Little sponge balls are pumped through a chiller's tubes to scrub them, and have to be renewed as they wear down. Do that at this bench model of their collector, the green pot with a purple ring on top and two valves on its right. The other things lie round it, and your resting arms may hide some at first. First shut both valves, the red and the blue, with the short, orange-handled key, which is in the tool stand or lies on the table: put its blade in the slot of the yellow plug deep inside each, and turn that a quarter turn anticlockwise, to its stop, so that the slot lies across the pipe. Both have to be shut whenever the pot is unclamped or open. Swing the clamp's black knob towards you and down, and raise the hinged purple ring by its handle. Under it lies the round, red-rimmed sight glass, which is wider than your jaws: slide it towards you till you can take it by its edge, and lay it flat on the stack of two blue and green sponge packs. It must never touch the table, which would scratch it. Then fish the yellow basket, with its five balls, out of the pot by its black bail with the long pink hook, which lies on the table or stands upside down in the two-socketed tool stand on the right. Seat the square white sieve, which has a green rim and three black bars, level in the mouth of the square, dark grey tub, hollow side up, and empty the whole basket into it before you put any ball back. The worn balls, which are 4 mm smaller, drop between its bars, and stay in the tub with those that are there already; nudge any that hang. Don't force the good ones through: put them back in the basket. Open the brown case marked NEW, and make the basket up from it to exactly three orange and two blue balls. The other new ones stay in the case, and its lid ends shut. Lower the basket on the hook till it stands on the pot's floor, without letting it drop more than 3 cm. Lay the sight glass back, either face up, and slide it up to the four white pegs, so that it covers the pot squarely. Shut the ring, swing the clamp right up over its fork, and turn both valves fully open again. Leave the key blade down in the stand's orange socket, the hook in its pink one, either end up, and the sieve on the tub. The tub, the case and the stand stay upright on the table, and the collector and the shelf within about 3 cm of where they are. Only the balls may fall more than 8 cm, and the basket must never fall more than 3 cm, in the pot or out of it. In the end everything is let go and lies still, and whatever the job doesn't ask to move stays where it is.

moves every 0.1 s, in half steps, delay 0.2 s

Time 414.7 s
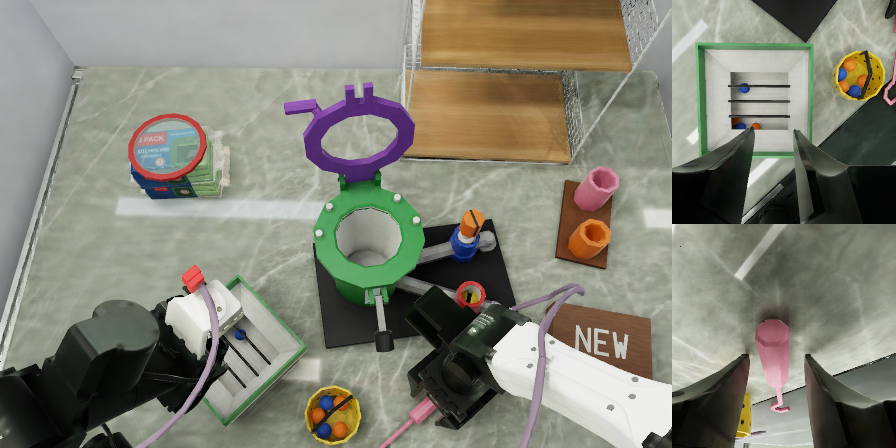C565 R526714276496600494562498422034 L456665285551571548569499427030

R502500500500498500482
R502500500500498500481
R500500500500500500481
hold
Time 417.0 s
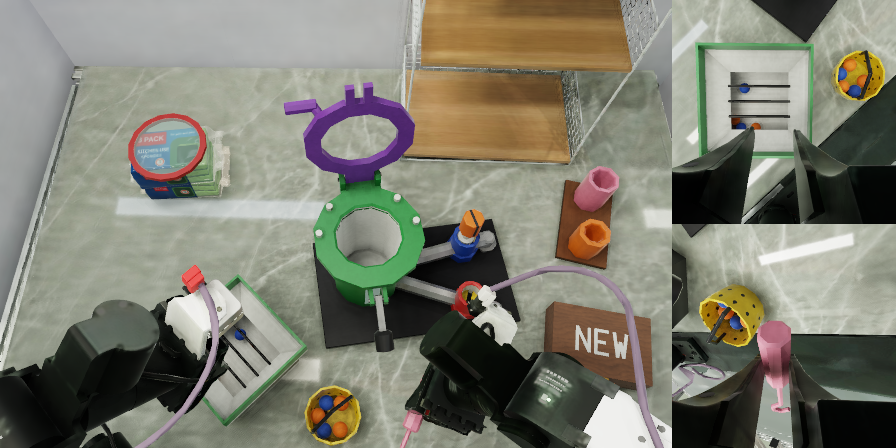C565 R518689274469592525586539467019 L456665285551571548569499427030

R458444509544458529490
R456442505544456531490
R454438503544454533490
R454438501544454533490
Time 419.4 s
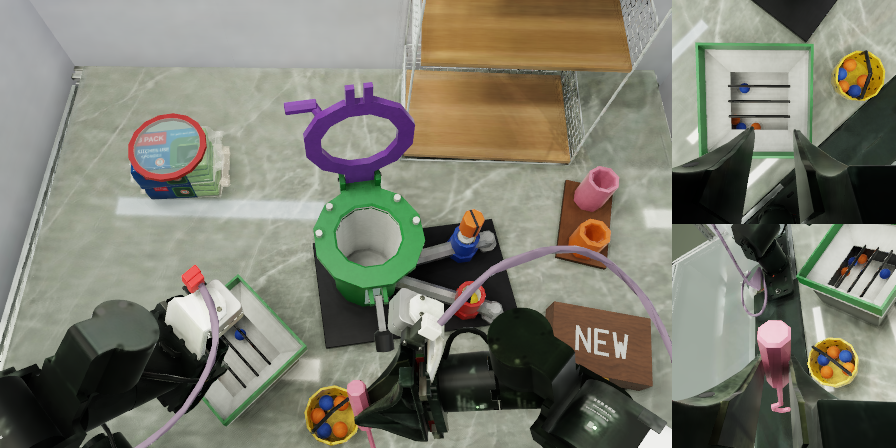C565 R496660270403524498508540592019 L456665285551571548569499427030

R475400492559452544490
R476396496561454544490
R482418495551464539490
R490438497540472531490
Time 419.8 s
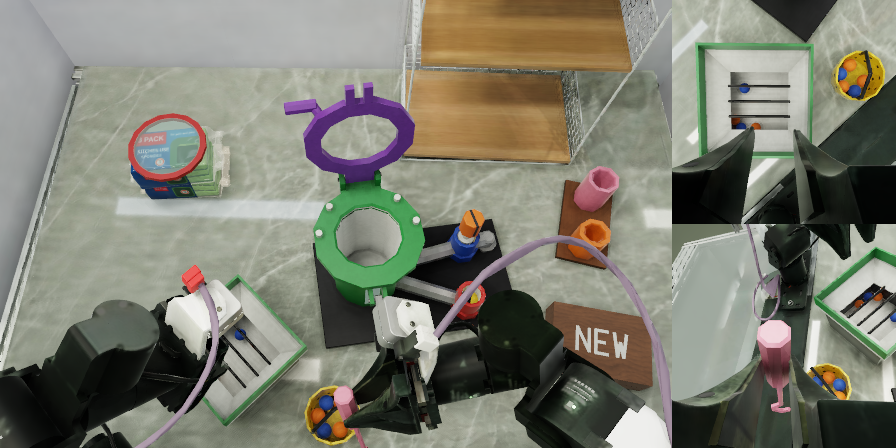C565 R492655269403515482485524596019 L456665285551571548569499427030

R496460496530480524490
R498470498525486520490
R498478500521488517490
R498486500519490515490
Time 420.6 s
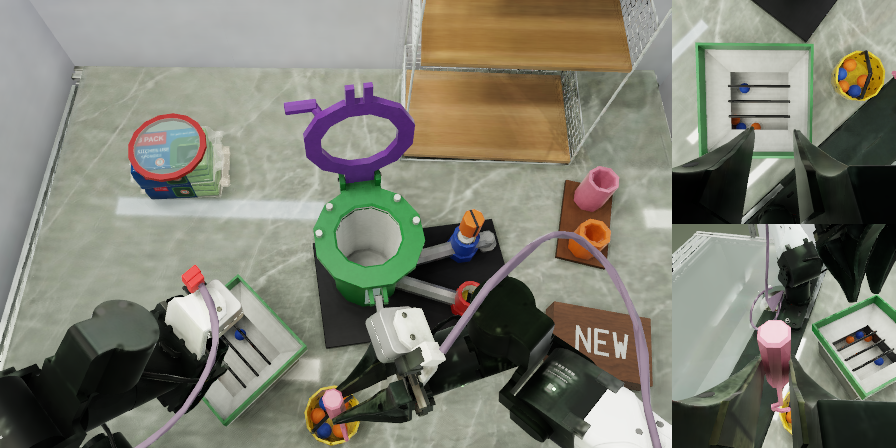C565 R490652269404509472473508596019 L456665285551571548569499427030

R504482498511494511490
R504482500511496509490
R504484500509496509490
R502486500507498508490
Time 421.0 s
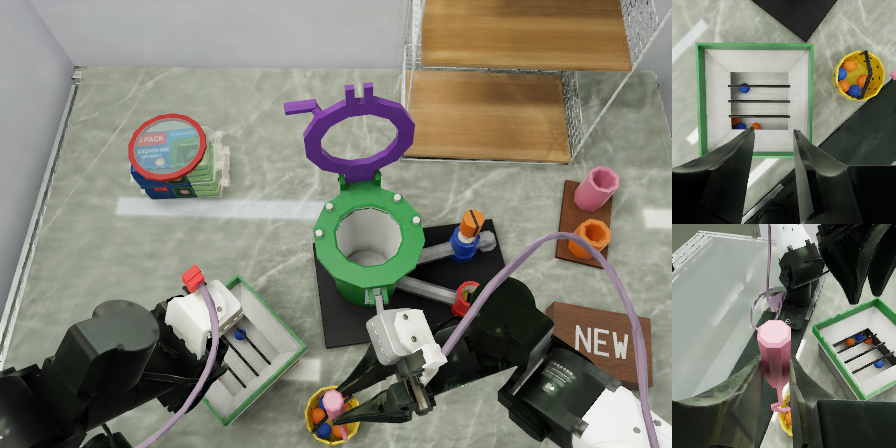C565 R490652269405508471471506596019 L456665285551571548569499427030

R502488498504498506490
R502494498
hold
hold
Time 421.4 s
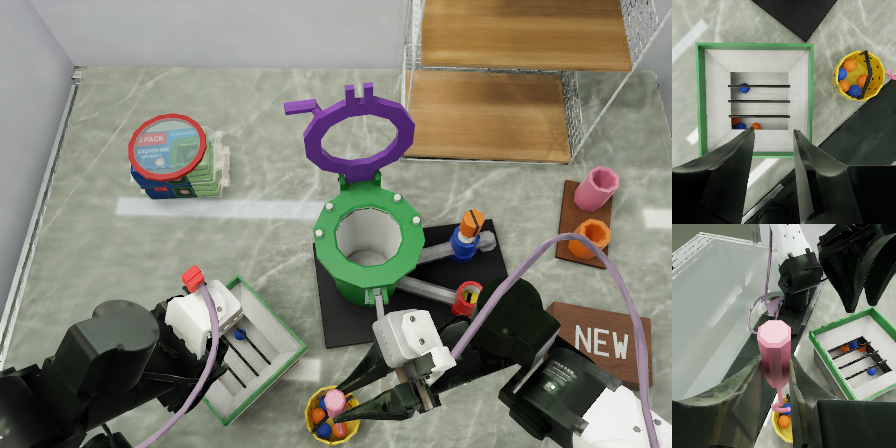C565 R490650269405505469469502595019 L456665285551571548569499427030

hold
hold
hold
hold
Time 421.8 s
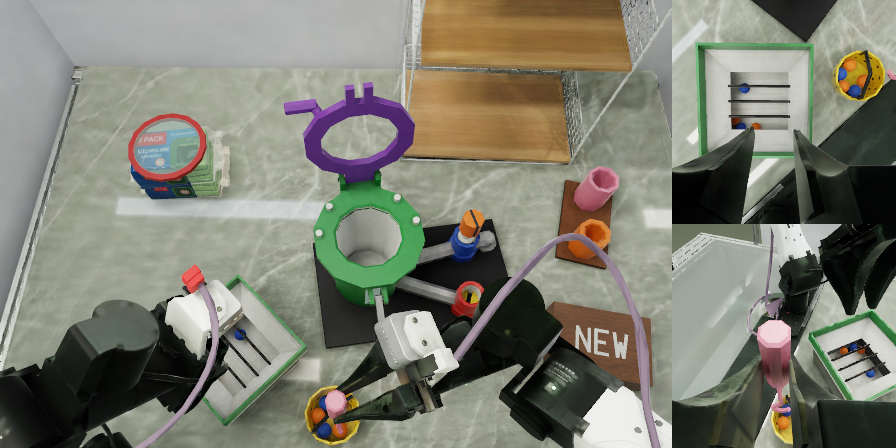C565 R490650269405505469469501595019 L456665285551571548569499427030

hold
R500510506502500498490
R501518510504500500490
R501534510
R500548506
R498554504
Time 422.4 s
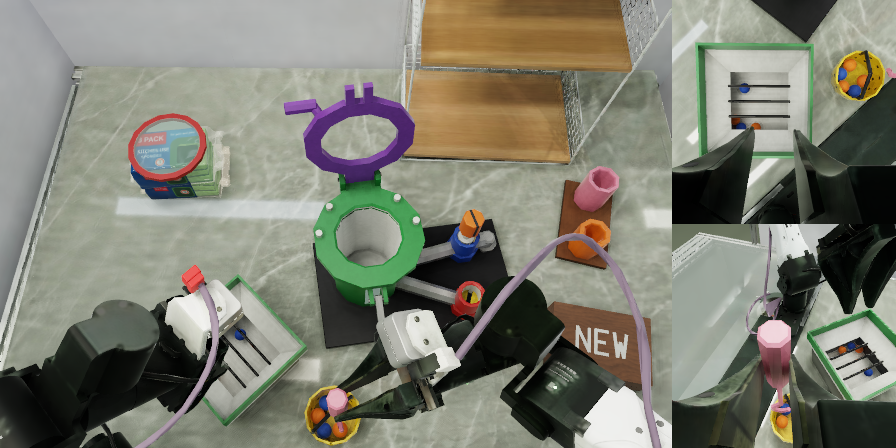C565 R491651270405505470470501595019 L456665285551571548569499427030

R496550502504498500490
R492538507
R489528511504498502490
R481516519504498502490
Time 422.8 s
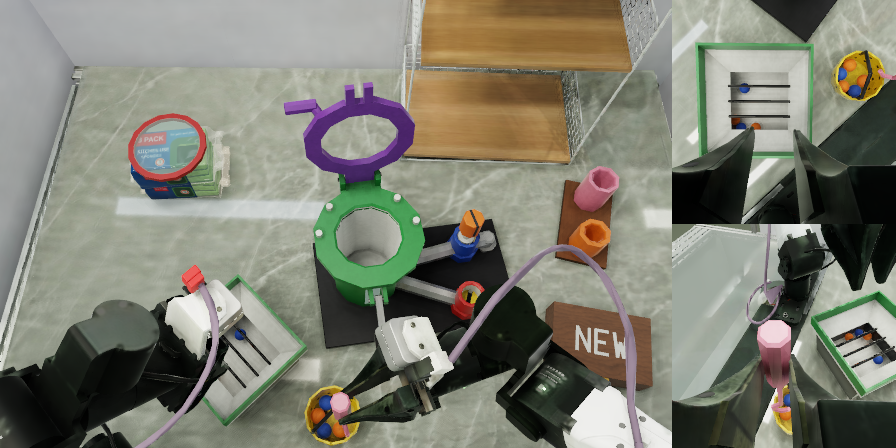C565 R491659269405507470470504595019 L456665285551571548569499427030

R479510523
R479504521
R481494521506498502490
R485482515506496504490
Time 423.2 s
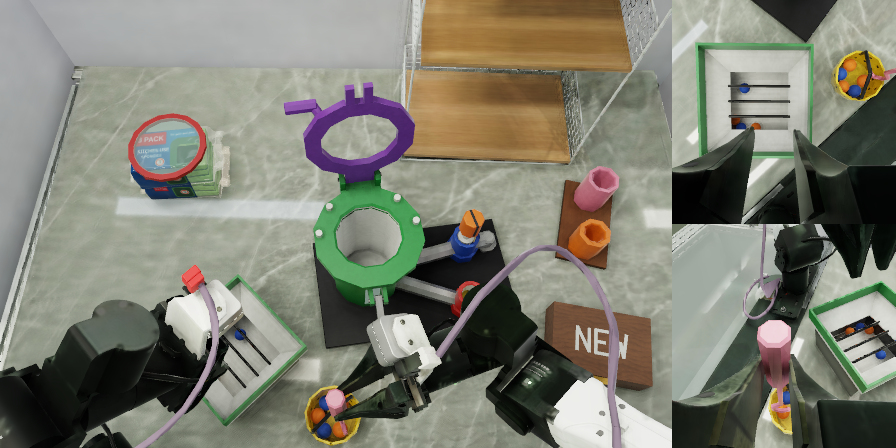C565 R490663271405508470470506595019 L456665285551571548569499427030

R487476513506496502490
R491468509
R492464507
R494458504
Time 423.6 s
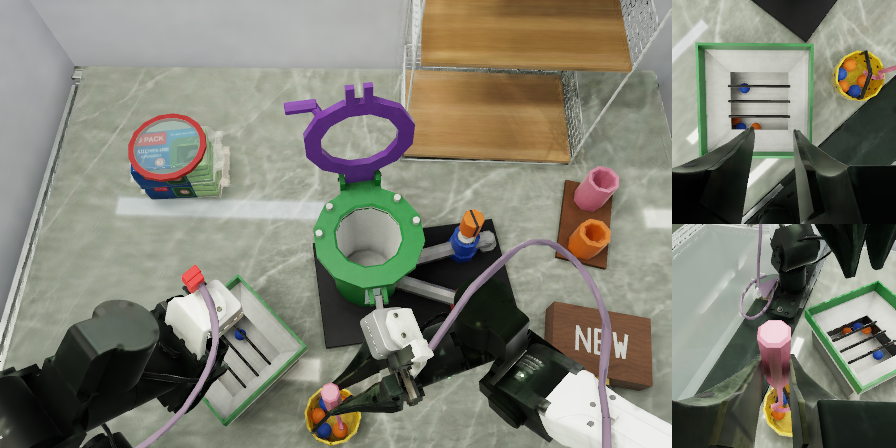C565 R488663273405508470470506595019 L456665285551571548569499427030

R496454502502498502490
R496432500
R498414500
R499394508
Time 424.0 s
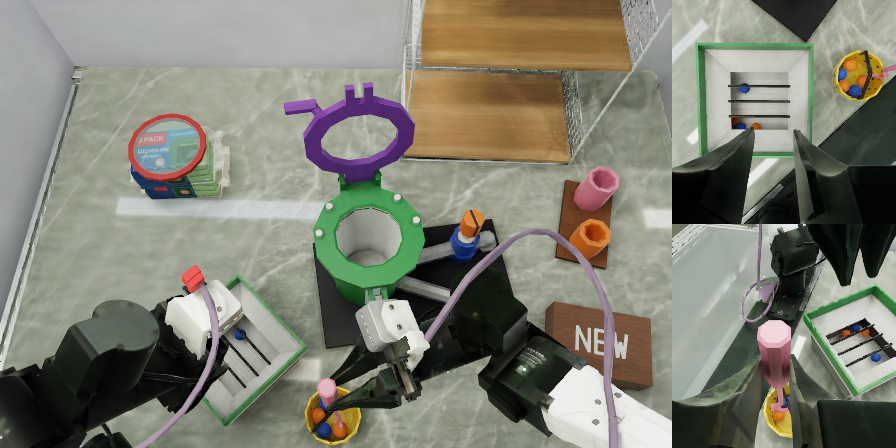C565 R488660273405509470470507595019 L456665285551571548569499427030

R503386512502502502490
R509392521500506498490
R514400525496510496490
R516404531496512496490
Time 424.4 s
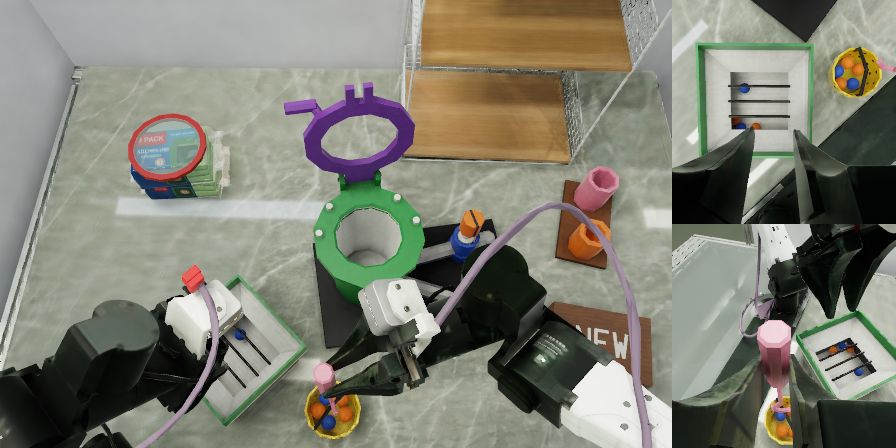C565 R487645275405507471471503596019 L456665285551571548569499427030

R516404533496512496490
R516404535496512496490
R514404535496512494490
R513414541492512495490
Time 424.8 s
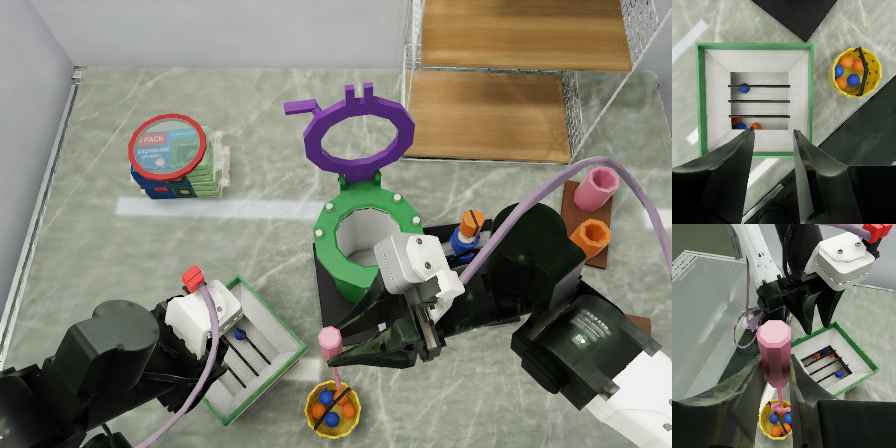C565 R490629281403506477477502597019 L456665285551571548569499427030

R513422545491512493490
R514432559494514494490
R517434571496516496490
R515452581498516498490
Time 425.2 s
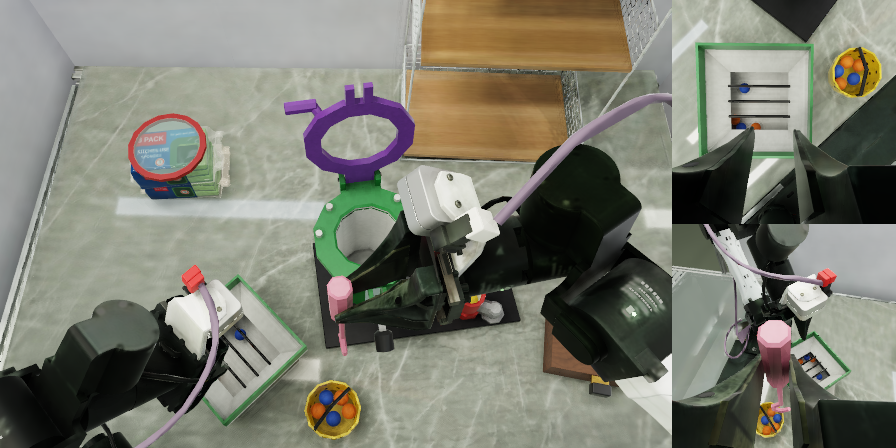C565 R492613288401506485485501599020 L456665285551571548569499427030

R516468585500514500490
R510484565500510500490
R508494568500508500490
R511494571500508500490
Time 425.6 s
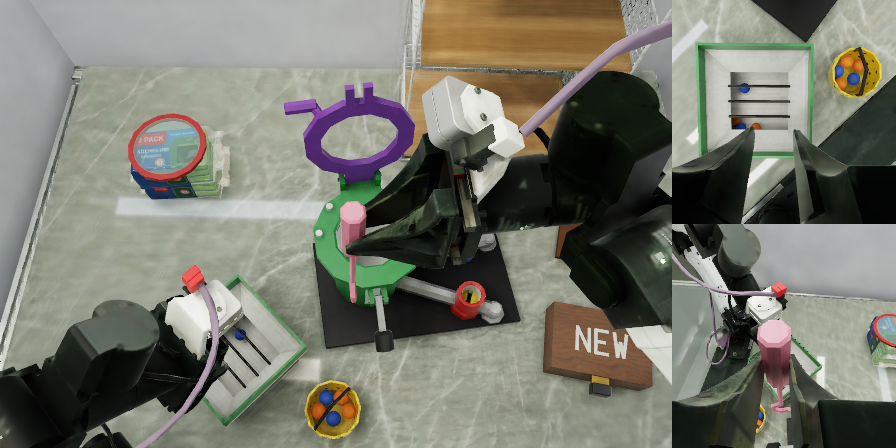C565 R496606301400506495495502600020 L456665285551571548569499427030

R508490562502506500490
R509494570502508500490
R508498568502508500490
R508494560504508500490
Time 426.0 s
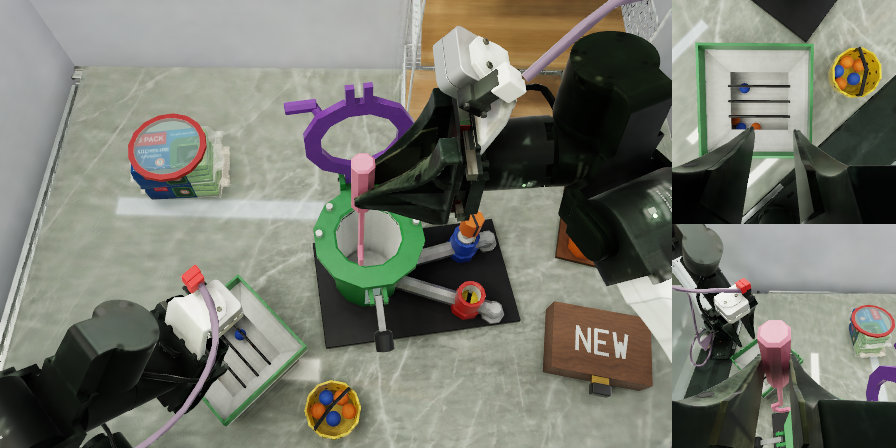C565 R498606312400507502502503600020 L456665285551571548569499427030

R508496560506508502490
R505494552506506502490
R503490550508504501490
R503486546510504501490
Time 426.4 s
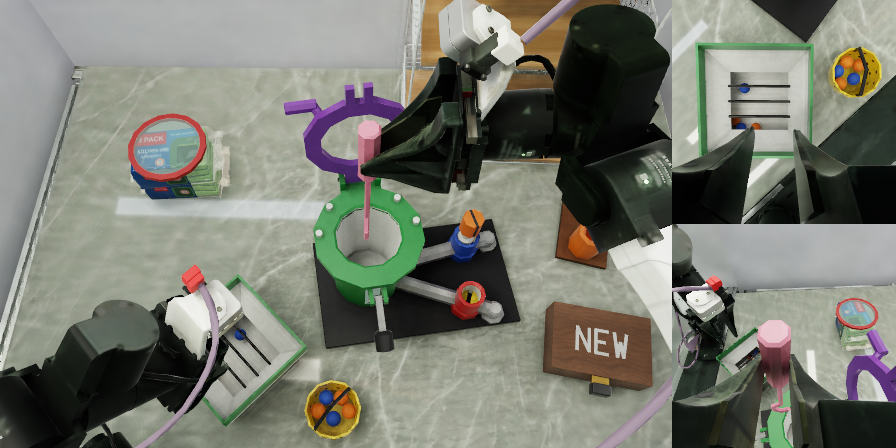C565 R500607321400507507507505600020 L456665285551571548569499427030

R503486540510504503490
R500488526510502501490
R499492518508500501490
R497500514506500502490
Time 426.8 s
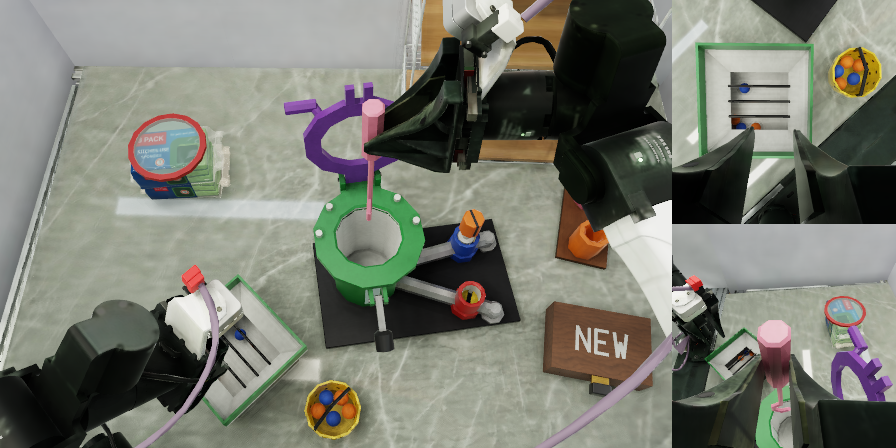C565 R501608327401507510510504599020 L456665285551571548569499427030

R497506514
R497512512504500500490
R499518512
R499514510
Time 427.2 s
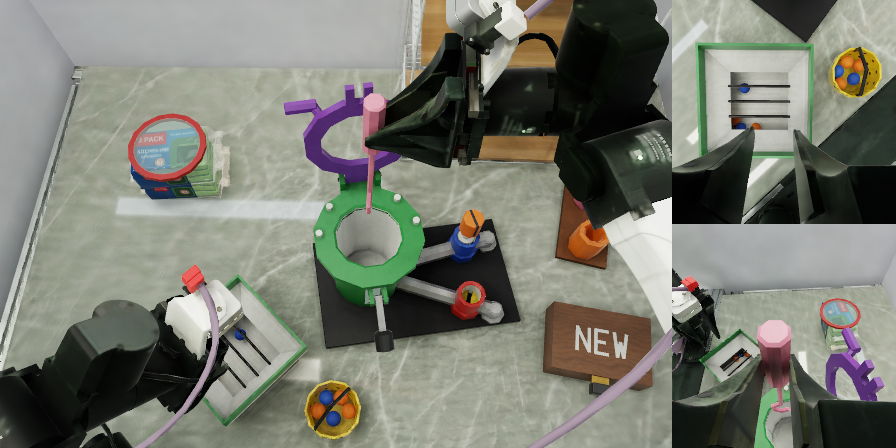C565 R501607327401506510510503599020 L456665285551571548569499427030

R499510510
R499506508
R499506508
R499506508
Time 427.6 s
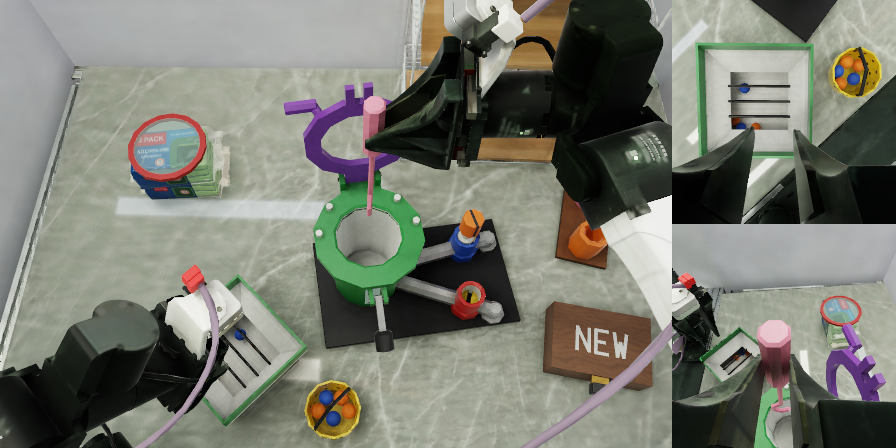C565 R501609328401507510510504599020 L456665285551571548569499427030

R499504508
R496504506
R496504506
R496504506
R498504504
hold
